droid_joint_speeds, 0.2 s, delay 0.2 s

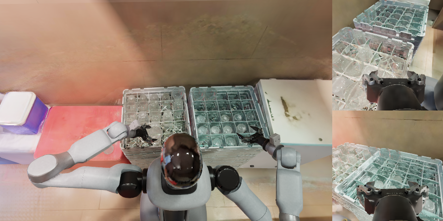R joints -135 49 110 123 55 -29 -50, 299 -430 885, 74 34 -58, 42 -91 -1, 101. L joints 80 14 -37 -134 -73 27 21, 318 115 817, 21 -61 -76, -93 -37 3, 88. Camera -115 50 1942, 47 -1 -88, -4 -100 -1

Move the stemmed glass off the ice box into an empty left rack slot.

[0.00, 0.00, 0.00, 0.00, 0.00, 0.00, 0.00, 0.00, 0.14, 0.02, -0.02, 0.02, 0.05, -0.08, -0.05, 0.53]
